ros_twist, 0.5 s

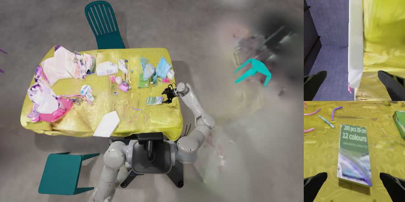R 472 -124 79, 2 65 -76, 100 -3 0, 82. L 126 358 23, 84 55 -2, -1 -2 -100, 82. Camera -19 -15 1275, 37 0 -93, -5 -100 -2

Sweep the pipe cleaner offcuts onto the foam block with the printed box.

right_twist: {linear: {x: 0.004, y: 0.004, z: -0.002}, angular: {x: -0.01, y: 0.00, z: 0.01}}
right_gripper: {position: 0.082}
left_twist: {linear: {x: 0.000, y: -0.001, z: -0.006}, angular: {x: 0.02, y: -0.01, z: 0.01}}
left_gripper: {position: 0.082}
